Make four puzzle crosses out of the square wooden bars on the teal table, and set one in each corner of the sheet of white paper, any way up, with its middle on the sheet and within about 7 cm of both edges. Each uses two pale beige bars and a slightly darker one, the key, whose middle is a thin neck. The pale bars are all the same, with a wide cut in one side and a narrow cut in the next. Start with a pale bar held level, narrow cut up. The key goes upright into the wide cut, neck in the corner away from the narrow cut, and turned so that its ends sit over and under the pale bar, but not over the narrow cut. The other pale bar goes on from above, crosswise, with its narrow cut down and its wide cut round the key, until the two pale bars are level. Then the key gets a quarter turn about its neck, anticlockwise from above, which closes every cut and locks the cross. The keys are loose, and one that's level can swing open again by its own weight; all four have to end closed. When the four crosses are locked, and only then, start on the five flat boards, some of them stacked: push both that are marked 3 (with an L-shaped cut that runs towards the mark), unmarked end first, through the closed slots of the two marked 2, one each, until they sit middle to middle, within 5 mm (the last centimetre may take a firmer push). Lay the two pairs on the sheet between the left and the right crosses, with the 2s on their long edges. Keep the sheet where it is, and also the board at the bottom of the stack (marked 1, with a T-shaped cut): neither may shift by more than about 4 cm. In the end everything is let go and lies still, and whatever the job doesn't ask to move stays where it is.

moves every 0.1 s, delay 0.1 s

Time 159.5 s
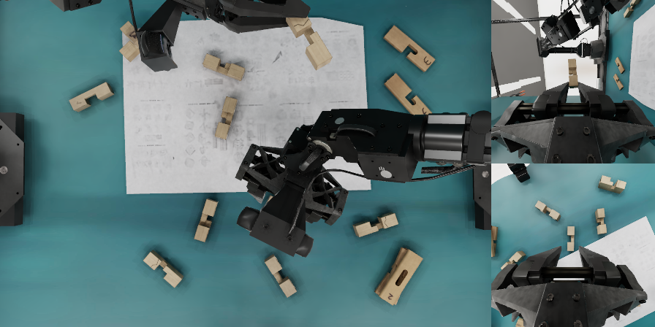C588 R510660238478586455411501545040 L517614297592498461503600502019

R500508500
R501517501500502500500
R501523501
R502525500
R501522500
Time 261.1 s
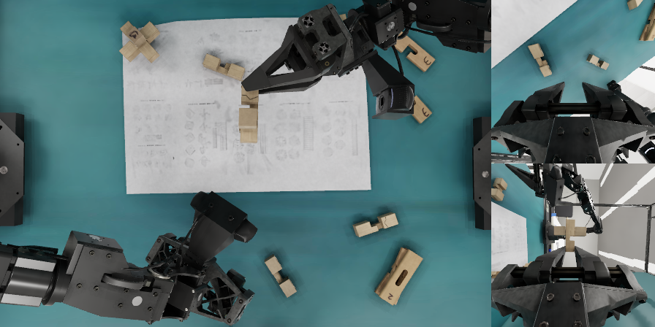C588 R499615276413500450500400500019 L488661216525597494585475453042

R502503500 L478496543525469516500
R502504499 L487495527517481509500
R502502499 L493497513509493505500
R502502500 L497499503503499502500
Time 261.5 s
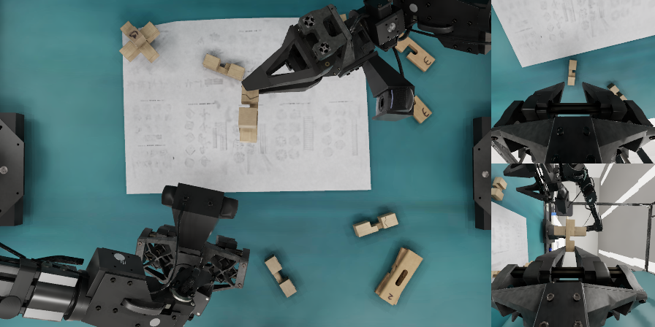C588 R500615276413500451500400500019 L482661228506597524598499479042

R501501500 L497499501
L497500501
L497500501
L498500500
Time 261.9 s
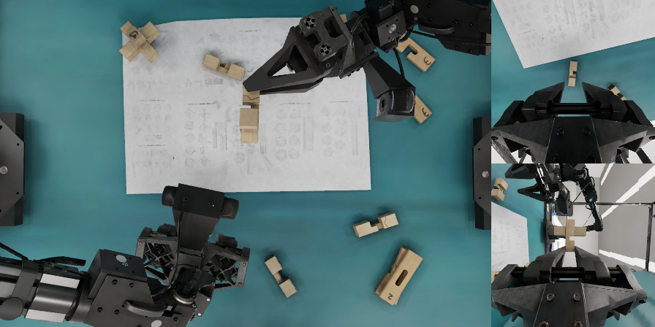C588 R500615276413500451500400500019 L482661228505597524598500479042

hold
hold
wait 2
L498509497500506500500
L496518493500512500500
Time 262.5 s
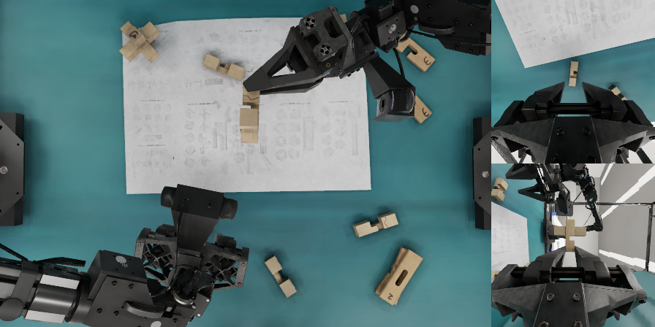C588 R500615276413500451500400500019 L482661228505597525598500479042

L495524494500511500500
L495524498500506501500
L496522501
L496520503
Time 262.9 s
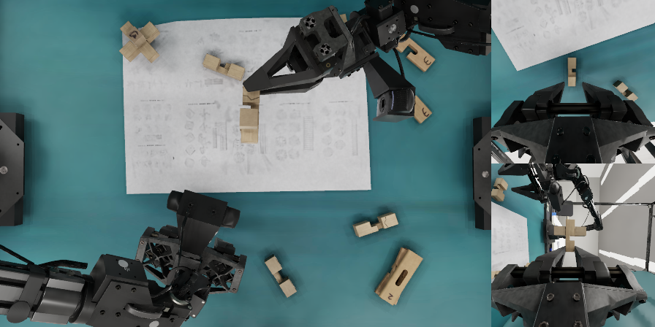C588 R500615276413500451500400500019 L481668226508597524595500470042

L496515503
L496512503
L496508502
L496506503
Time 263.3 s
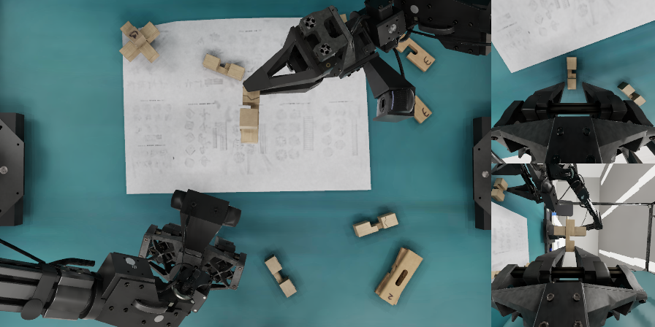C588 R500615276413500451500400500019 L481672226508597524595500469042

L496505503
L496504503
L496503503
L496502503
L497502502
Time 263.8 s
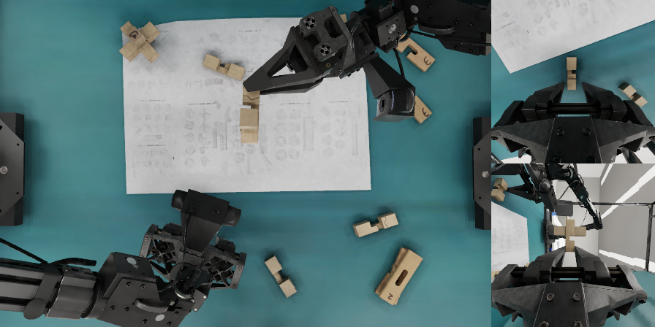C588 R500615276413500451500400500019 L481672226508597524595500469042

L497502502
L498502501
L499501501
hold
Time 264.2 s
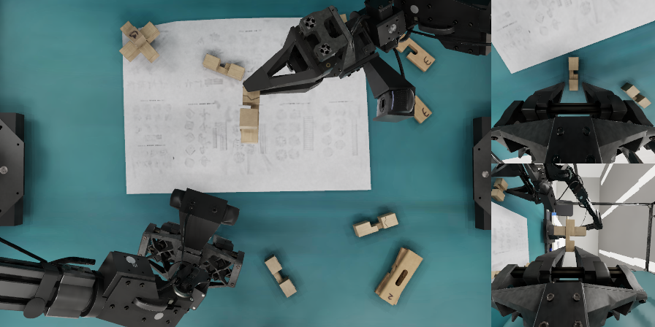C588 R500615276413500451500400500019 L480673227507597524595501469042

hold
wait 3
L500500500500500500460
L500500500500500500460
L500501500500500500473
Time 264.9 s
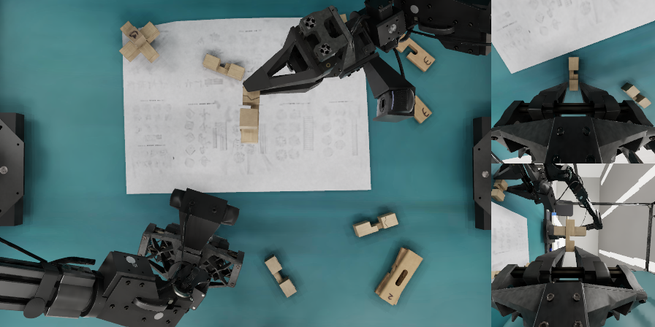C588 R500615276413500451500400500019 L480673227507597524595501469019

L500500500500500500482
L500500500500500500482
L500500500500500500482
L500476502502503499490
L499452504504505499490
L498424514511518497490
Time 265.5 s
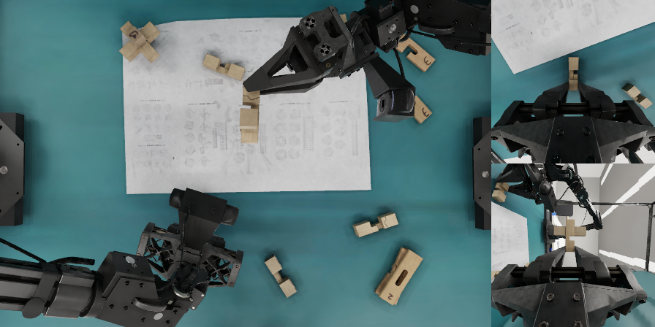C588 R500615276413500451500400500019 L480671228506596526595503468019

L497407521518530495490
L493402528526536494490
L488405535531537495490
L490410542537534498490
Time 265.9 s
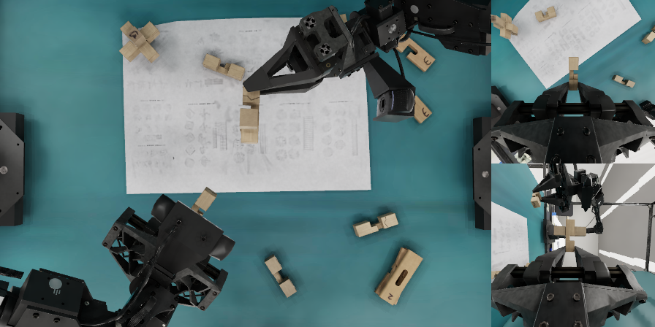C588 R500615276413500451500400500019 L477638237525586545574513434019

L494413548542531501490
L503422550547524506490
L509429549550518510490
L519442545551511516490
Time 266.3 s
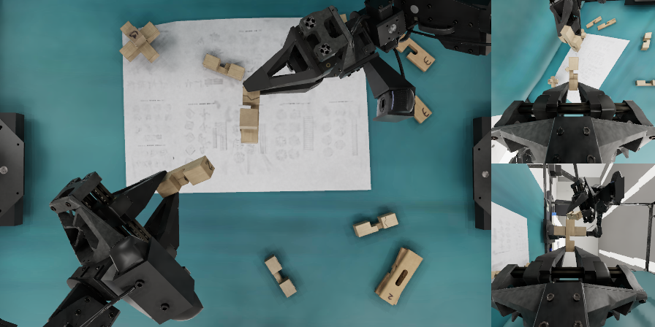C588 R500615276413500451500400500019 L478615252540560569550549428019

L527450541550505519490
L533462538549499521490
L535469534548496521490
L528490527534496515490
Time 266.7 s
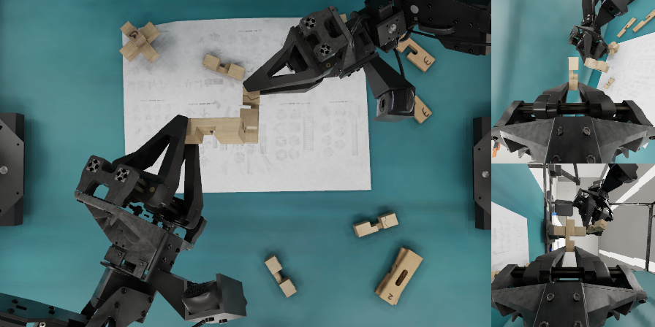C588 R500615276413500451500400500019 L488599267536514592523594477019

L520507522522496509490
L512507513510498503490
L506502506505499500490
L502496502
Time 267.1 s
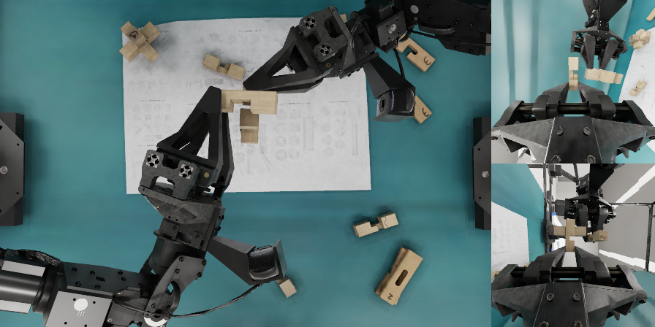C588 R500615276413500451500400500019 L493602272533500594516599495019

L501496501
L501496501
L501497501
L500497501
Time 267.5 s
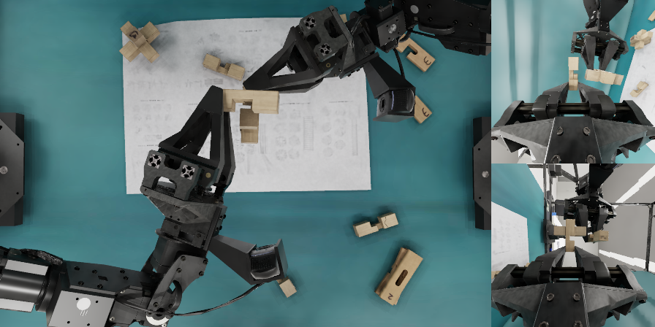C588 R500615276413500451500400500019 L493602272533499594516599496019

L501497501
L500498501
hold
hold
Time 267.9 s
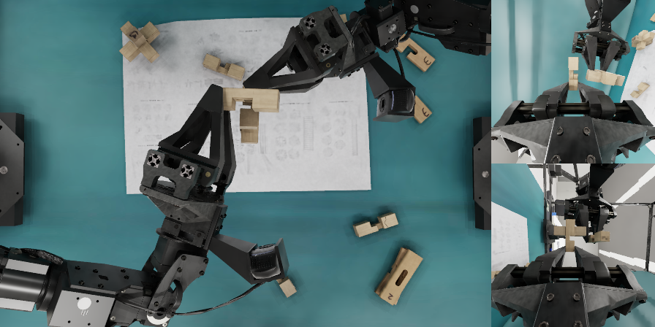C588 R500615276413500451500400500019 L493601273533498594517598496019

hold
L498502499500498500490
L496504499500495500490
L497508499500496500490
L498510498
L499511499
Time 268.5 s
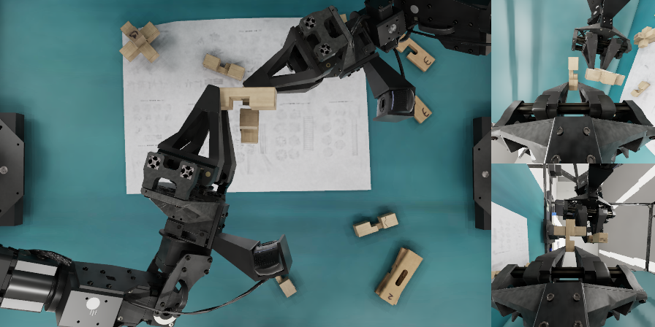C588 R500615276413500451500400500019 L492602273529497596518598497019

L499512499
L499513499
L498513499
L499511499
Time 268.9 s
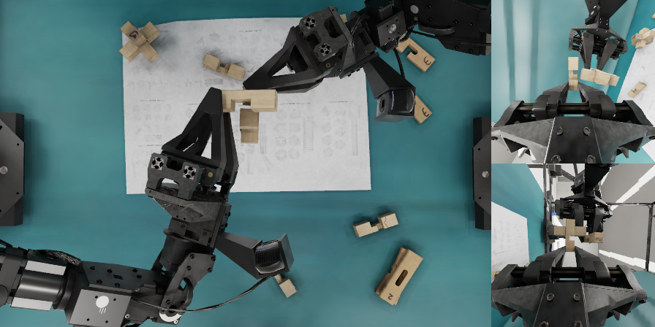C588 R500615276413500451500400500019 L493605273529497596520598497019

L499508499
L502505499
L504503499
L505502499
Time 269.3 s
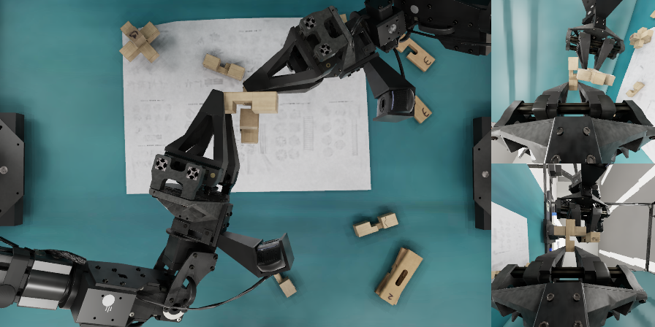C588 R500615276413500451499400500019 L494606272529497596519598497019

L506502499
L505501500
L504501500
L502503500
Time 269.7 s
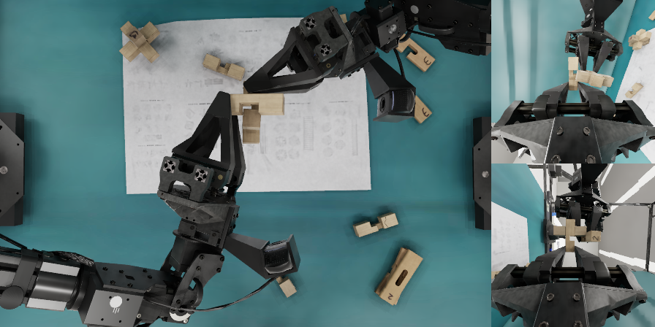C588 R500615276413500451499400500019 L495606272528497596519598497019

L500504500
L500505501
L499506501500500503490
L499506501499500505490
L499506501500500507490
L498505501500500509490
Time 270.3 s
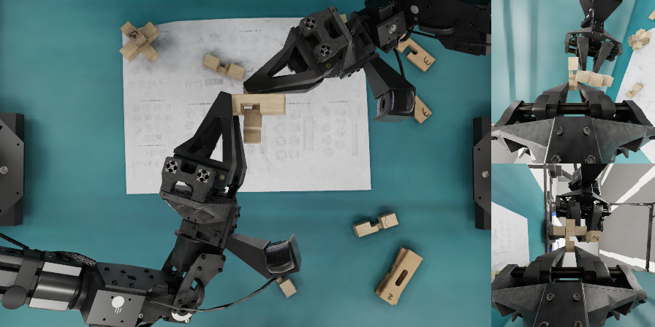C588 R500615276413500451499400500019 L495607272528497596517598498019

L498505500499500509490
L498506500499500507490
L498506500498500505490
L498505500498500503490
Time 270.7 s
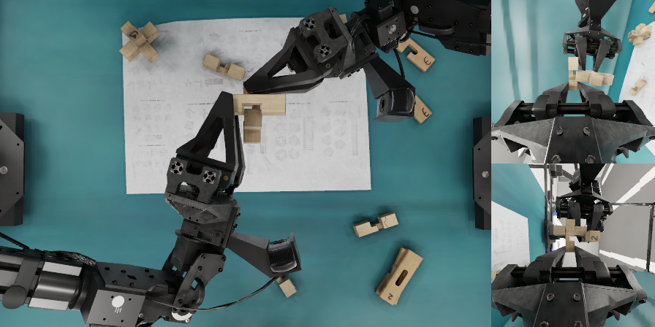C588 R500616276413501451499400500019 L495607272529497596511599499019

L498505500498500503490
L498505500498500503490
L498505500
L498504500
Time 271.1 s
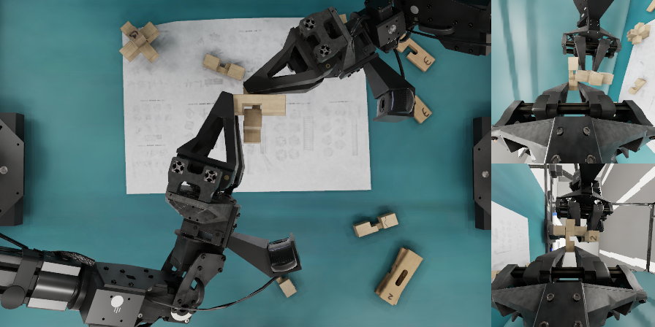C588 R500616276413501451499400500019 L495607272529499596510599498019

L498503500
L498503500
L498503500
L498503500
L498503500
L498503500
L498503500
L498503500
L498503500
L498503500
L500501501500500506490
L502499502500500511490
L501501499497499509490
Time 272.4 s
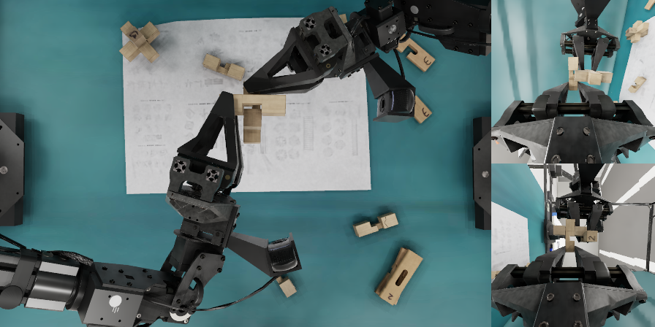C588 R500615276413500451500400501019 L495607272529501596505600498019

L500502495495498504490
R500503499 L502497492491498499490
R500504500 L503496492487499497490
R500502500 L503499493483500496490
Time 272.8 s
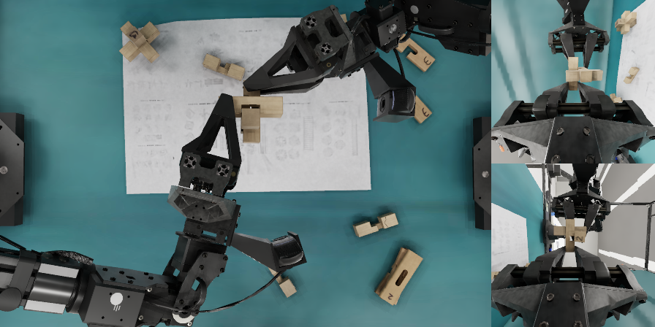C588 R500615276413500451500400501019 L495610272526511596496599490019

L503502495479501495490
L503504496485501496490
R500499502 L503506496493501498490
R500500502 L503505497
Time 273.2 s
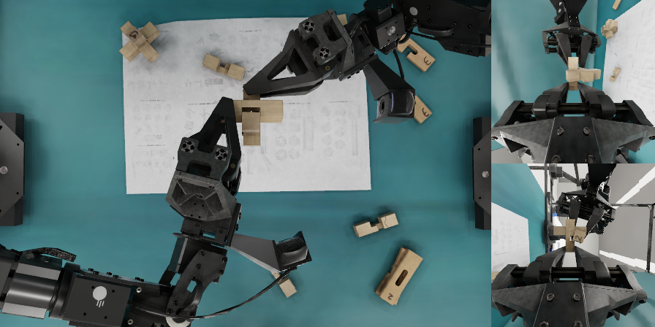C588 R500616275413501450499400500019 L495612271526529592499596471019

R500499502 L503507497
R500498502 L503506497
R500499502 L503505497
R500499502 L503505497
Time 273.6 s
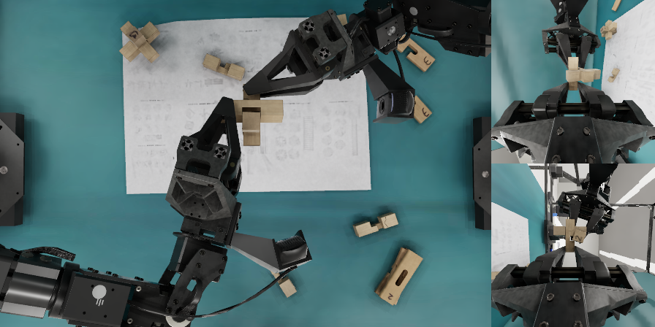C588 R500616275413501450499400500019 L495612271526529592500595470019

R500499502 L503505497
R500499502 L503505497
R500499502 L503505497
L503505497
L503505496
L503505496
L503505496
R501503499 L502500497
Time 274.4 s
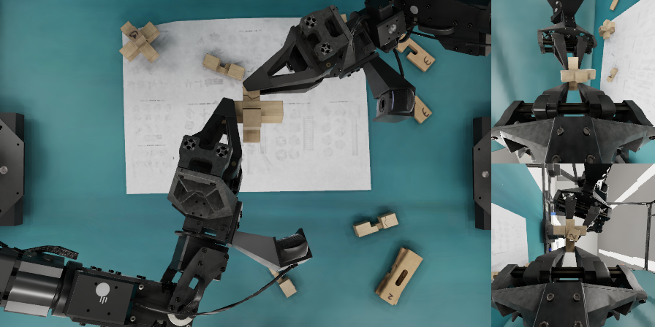C588 R500615276413499451500400501019 L495614271525530592499595469019

R501502499 L502500497
R500502498 L502500497
R500502499 L501499498
L501499498
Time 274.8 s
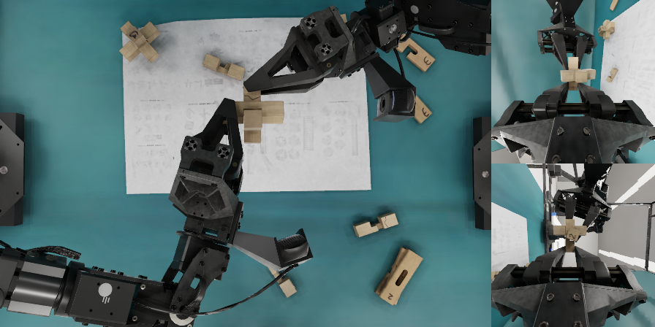C588 R500615276413500451500400501019 L495614271525530592499595470019

L501498498
L501498498
L501498498
L501499498
L501499498
L501499498
hold
L500500504
L500500510501499499490
L500500511
L499500513
L499500513502499500490
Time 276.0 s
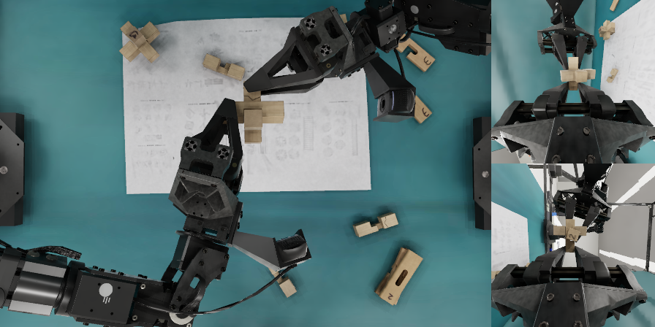C588 R500615276413500451499400500019 L495615271526529592499596471019

L498500512503498500490
R500499498 L497498510509498501490
R500499498 L496498509515498502490
R500500497 L496498507518498503490
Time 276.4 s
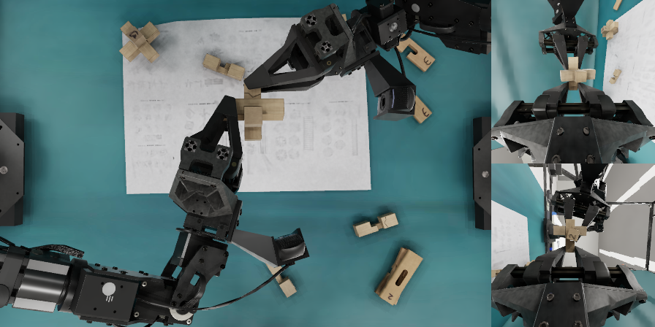C588 R500615277413500451499400501019 L495614272527523594499597477019

R500500497 L496499505518498504490
R500500497 L497500505514498503490
L497501505510498502490
L497505507506497501490
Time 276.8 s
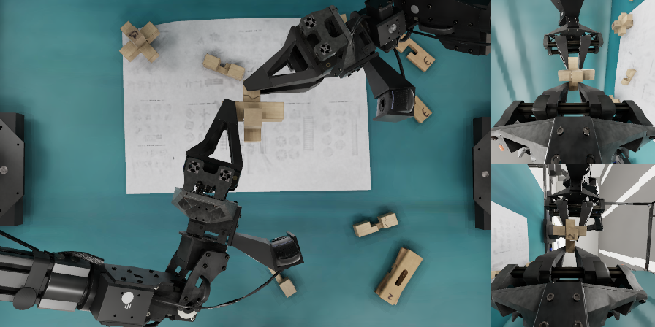C588 R500615276413500451500400501019 L495614271527505596497600495019

L497508507503497500490
L497508506
L497505506501497498490
L497503507500497499490
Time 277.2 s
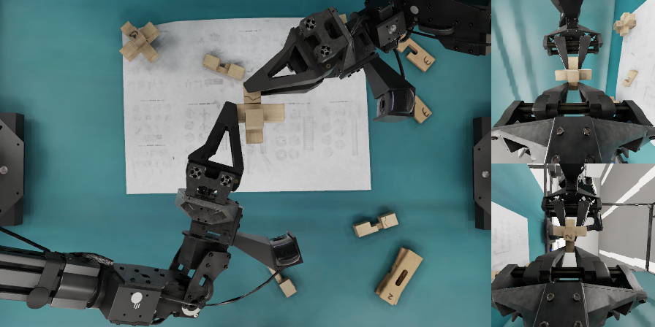C588 R500615276413500451499400500019 L496616271527501596498600499019

L497503507
L497503507
L497503507
L497503507
L497503507
L497502506
L497502505
L497502505
L498501504
L498501504
L498501504
L498501504
L498501503
L498502503
L498501503
L498501503
L499501503
L498501503
L498501503
L498501503
L498501503500499500514
L498501503500499500512
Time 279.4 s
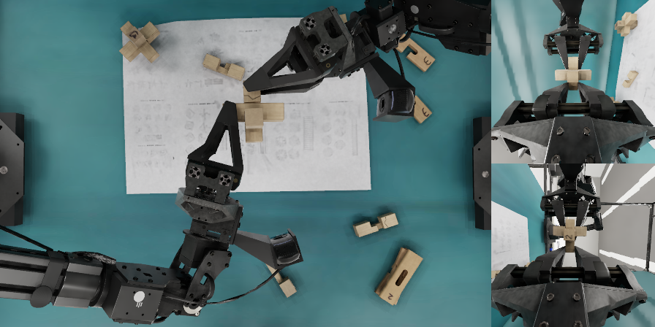C588 R500615276413500451499400500019 L496616271527501596499600499020

L499501503500499500510
hold
L500498501
L500498501
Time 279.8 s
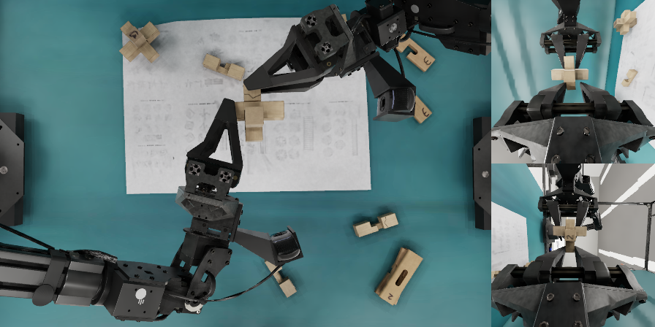C588 R500615276413500451500400501019 L495617272525502597498600499030

L494498487497499501500
R500502499 L487498473493498501500
L476498484476494503500
L469496500461492503500
R500499503 L470492508451494499505
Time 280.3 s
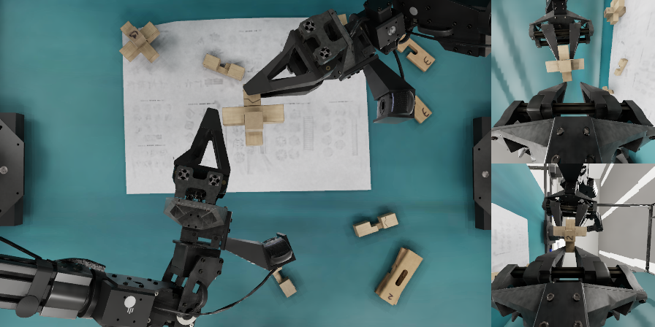C588 R500615275413500450500400500019 L489619269518519597491598482031

R500501502 L473488509448496495505
R500501502 L484487497448500489500
R500500502 L494487486449503485500
R500501502 L512480480451506479500
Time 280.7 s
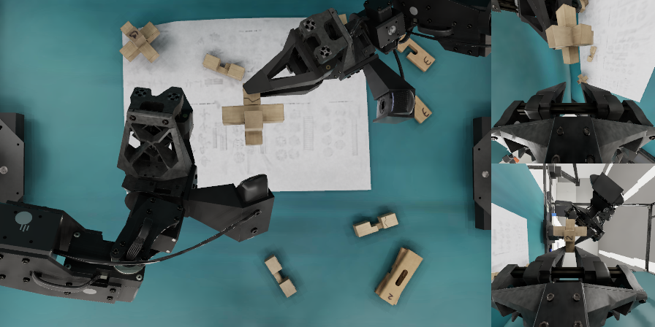C588 R500615275413500450500400501019 L479619273512572569494569428035

L525473479453507474500
L540461485458506468500
L548450491462504464500
L546459497473502469500
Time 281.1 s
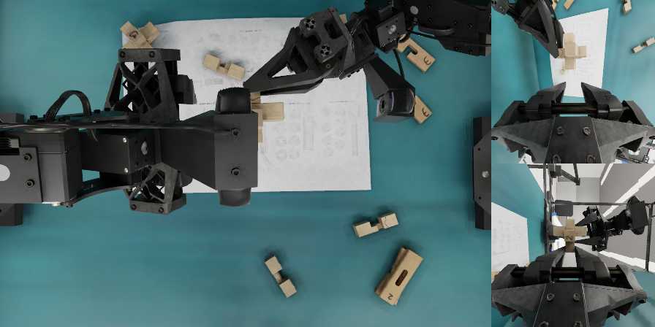C588 R500615276413500451500400500019 L487614268535592519500520402035

L540470500483500475500
L526481497493501485500
L516488494498502492500
L510491494500502496500
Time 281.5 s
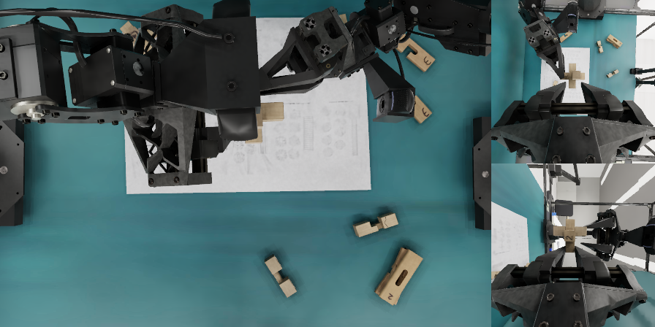C588 R500615276413500451500400500019 L497607268555583501504498400035

L508491495501503497500
L508491494501503497500
L507491495500502497500
L505494496500502497500
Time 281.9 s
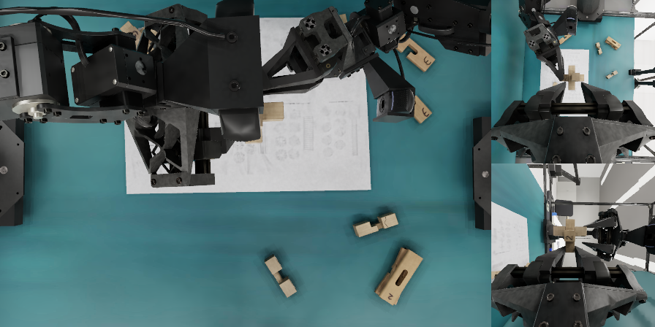C588 R500615276413500451500400500019 L498606268556583501504498400035

L504496496
L502498497
L501499498
hold
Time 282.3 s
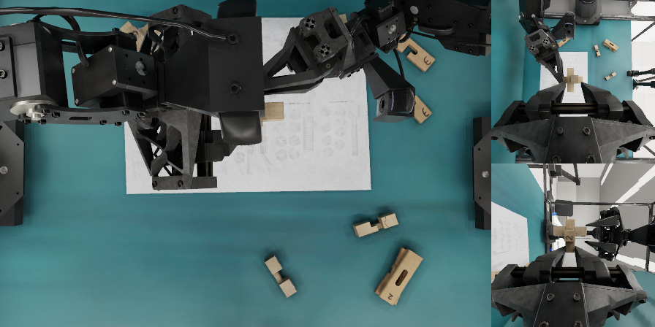C588 R500615276413500451500400500019 L499605268558582500502498400035

hold
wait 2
L503504500
L506508500
L508512500
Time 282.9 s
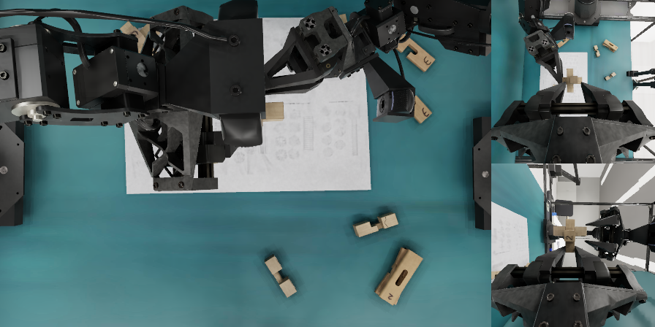C588 R500615276413500451500400500019 L499606267558581500502498400035

L508514500
L506513500
L505511501
L502509501
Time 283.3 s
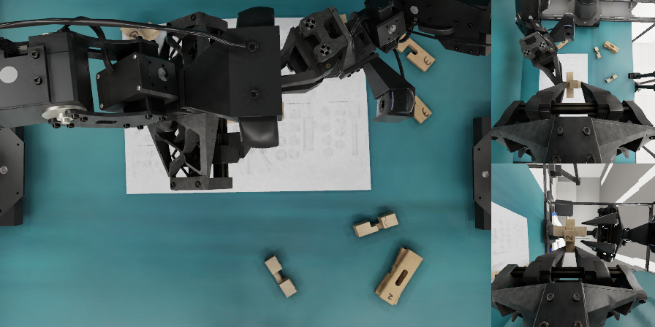C588 R500615276413500451500400501019 L502609267559581500502498400035

L501507500
L499506500
L499504500
L498505500
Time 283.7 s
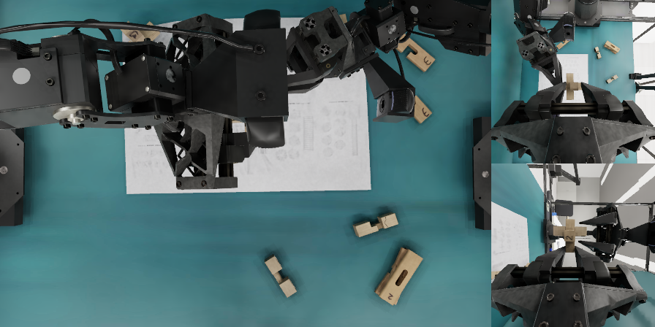C588 R500615276413500451500400501019 L503610267559581500502498400035

L498504500
L498505500
L499503500
hold
hold
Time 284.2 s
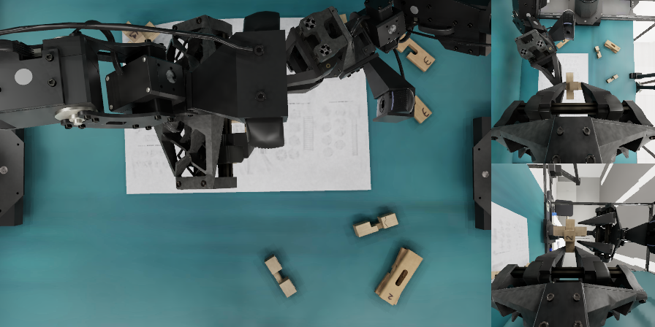C588 R500615276413500451500400501019 L503610267558581500502498400035

hold
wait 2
L499500500501500501465
L500500500501499500465
L500500499500500500478
